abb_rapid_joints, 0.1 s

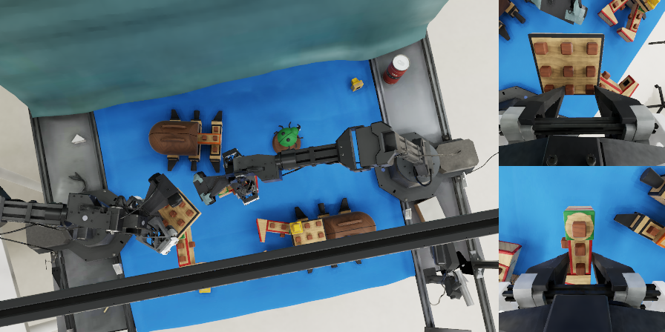R joints -7 32 -17 0 71 -11, 41 32 80, 2 0 -100, 97 24 1, 31. L joints -15 -35 29 -1 75 -50, -70 232 269, -6 -34 -94, -81 -53 25, 45. Camera -193 47 1399, 20 -3 -98, -18 -98 0
T_ROB_R: MoveAbsJ [-6.5,32.0,-16.8,0.0,71.4,-11.0], vmax, fine, tool0;
T_ROB_R: g_MoveTo 31.2;
T_ROB_L: MoveAbsJ [-14.9,-35.3,29.2,-0.7,74.5,-49.6], vmax, fine, tool0;
T_ROB_L: g_MoveTo 45.1;

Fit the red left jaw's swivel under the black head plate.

T_ROB_R: MoveAbsJ [-4.9,36.6,-24.2,0.2,73.8,1.9], vmax, fine, tool0;
T_ROB_R: g_MoveTo 0.0;
T_ROB_L: MoveAbsJ [-15.4,-35.1,28.8,-0.3,74.3,-49.4], vmax, fine, tool0;
T_ROB_L: g_MoveTo 0.0;
